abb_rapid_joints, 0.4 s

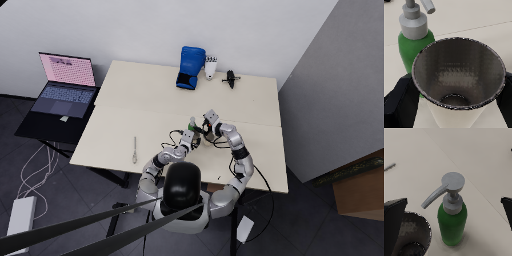R joints -75 -46 24 7 53 58 35, 384 -31 231, 45 78 -43, 86 -51 -2, 80. L joints -50 18 -24 -27 -92 57 75, 331 -9 162, 83 -35 -44, -35 -93 9, 58. Camera -96 -24 1053, 47 3 -88, 11 -99 2
T_ROB_R: MoveAbsJ [-75.0,-46.2,24.0,6.5,52.7,58.2,34.6], vmax, fine, tool0;
T_ROB_R: g_MoveTo 80.3;
T_ROB_L: MoveAbsJ [-50.4,17.7,-23.5,-26.8,-91.7,57.2,75.3], vmax, fine, tool0;
T_ROB_L: g_MoveTo 57.6;

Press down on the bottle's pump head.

T_ROB_R: MoveAbsJ [-75.5,-46.3,23.4,6.5,52.8,58.1,34.6], vmax, fine, tool0;
T_ROB_R: g_MoveTo 81.8;
T_ROB_L: MoveAbsJ [-50.5,17.5,-23.7,-26.9,-91.2,56.8,76.1], vmax, fine, tool0;
T_ROB_L: g_MoveTo 17.2;
